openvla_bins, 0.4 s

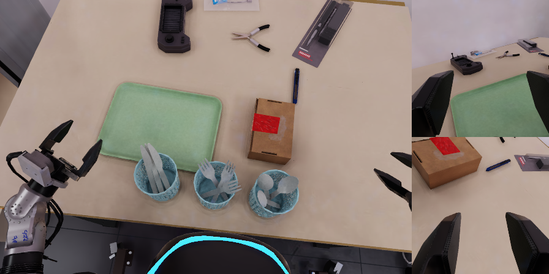R 348 53 518, -45 -47 76, 72 -69 0, 42. L -245 -5 543, 54 -81 21, 84 54 -8, 70. Camera 669, 0 -38 -92

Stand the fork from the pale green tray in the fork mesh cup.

128 128 128 128 128 128 133 114 125 129 127 124 121 218
